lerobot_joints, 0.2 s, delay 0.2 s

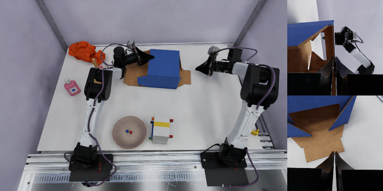R joints -13 124 80 -8 -69 -52, 491 -258 75, 42 87 -27, 90 -43 4, 0. L joints -14 151 104 49 55 -90, 547 7 118, 37 -93 3, -3 2 100, 3. Camera -137 47 855, 50 1 -86, -1 -100 -2
{"right_j1.pos": -12.6, "right_j2.pos": 123.7, "right_j3.pos": 79.9, "right_j4.pos": -8.1, "right_j5.pos": -68.8, "right_j6.pos": -51.8, "right_grip.pos": 0, "left_j1.pos": -13.9, "left_j2.pos": 151.4, "left_j3.pos": 104.2, "left_j4.pos": 48.8, "left_j5.pos": 54.8, "left_j6.pos": -90.0, "left_grip.pos": 4}

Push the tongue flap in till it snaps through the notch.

{"right_j1.pos": -14.4, "right_j2.pos": 127.4, "right_j3.pos": 71.4, "right_j4.pos": 11.1, "right_j5.pos": -72.6, "right_j6.pos": -45.7, "right_grip.pos": 0, "left_j1.pos": -13.1, "left_j2.pos": 153.7, "left_j3.pos": 102.5, "left_j4.pos": 63.7, "left_j5.pos": 59.5, "left_j6.pos": -102.8, "left_grip.pos": 0}
